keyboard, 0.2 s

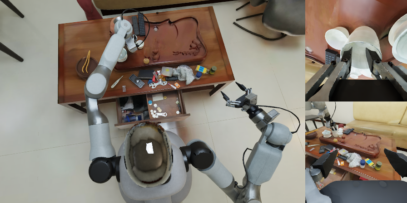R 393 790 285, -50 25 83, 85 -2 52, 92. L -144 1004 682, 3 94 35, -90 18 -40, 28. Camera 1398, 0 97 25, 100 0 0

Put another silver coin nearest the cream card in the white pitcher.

L> r20 s6 x1
